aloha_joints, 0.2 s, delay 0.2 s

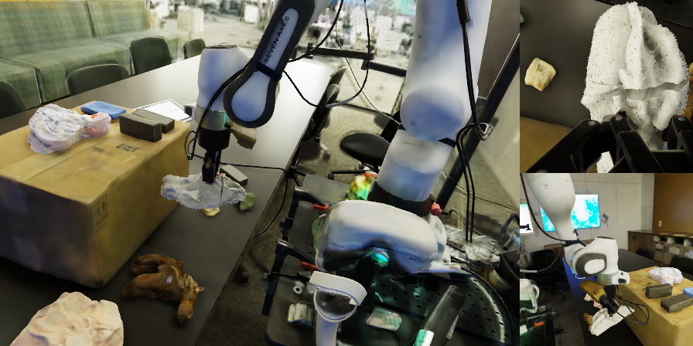R joints -18 16 16 -147 -11 163 -7, 434 6 217, -2 1 -100, -24 97 1, 32. Camera 177 666 688, 17 -84 -51, -94 -29 16
[-0.313, 0.284, 0.286, -2.572, -0.195, 2.845, -0.120, 0.37]

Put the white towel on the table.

[-0.148, 0.499, 0.104, -2.515, -0.303, 3.032, 0.053, 0.00]
